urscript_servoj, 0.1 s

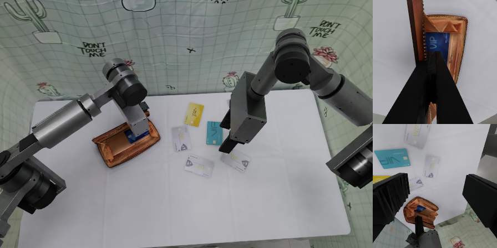R joints -23 80 -120 85 66 -106 -8, 420 -103 192, -23 28 -93, -94 16 29, 69. L joints 3 86 -39 -46 -58 97 4, 513 162 83, 0 5 -100, -86 -51 -3, 0. Camera 190 14 832, 39 -2 -92, -5 -100 0
servoj([-0.4027, 1.3942, -2.1007, 1.4780, 1.1576, -1.8460, -0.1330]) # right
rq_move(10) # right
servoj([0.0445, 1.5066, -0.6771, -0.8023, -1.0057, 1.6880, 0.0694]) # left
rq_move(255) # left

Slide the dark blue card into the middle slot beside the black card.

rq_move(9) # right
servoj([0.0438, 1.4971, -0.6788, -0.8341, -1.0020, 1.6997, 0.0566]) # left
